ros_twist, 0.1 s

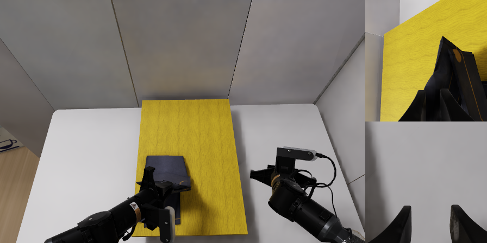R 257 -278 226, 56 -31 -77, -24 -95 21, 29. L 203 48 262, 58 -58 -57, -69 1 -72, 11. Camera -12 15 941, 53 -1 -85, -2 -100 0

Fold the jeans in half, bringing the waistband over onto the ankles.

right_twist: {linear: {x: 0.000, y: 0.000, z: 0.000}, angular: {x: 0.00, y: 0.00, z: 0.00}}
right_gripper: {position: 0.030}
left_twist: {linear: {x: -0.090, y: 0.004, z: -0.099}, angular: {x: -0.01, y: 0.05, z: -0.05}}
left_gripper: {position: 0.000}
